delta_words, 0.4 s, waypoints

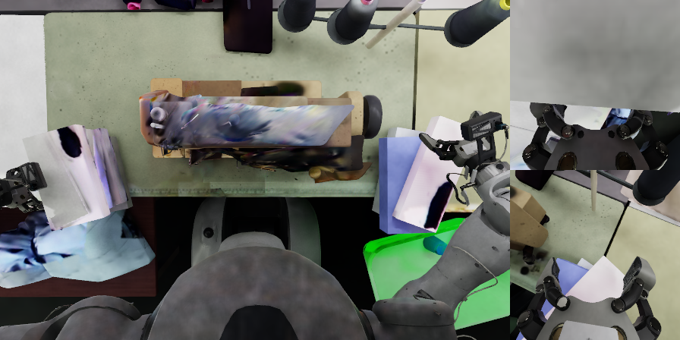R 453 738 62, -29 60 75, 93 -2 37, 121. L -605 859 -102, 36 92 14, 35 1 -94, 120. Camera 938, -1 100 -7, 100 1 0

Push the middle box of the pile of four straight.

L right 11 down 1 tipnear 1 open 1
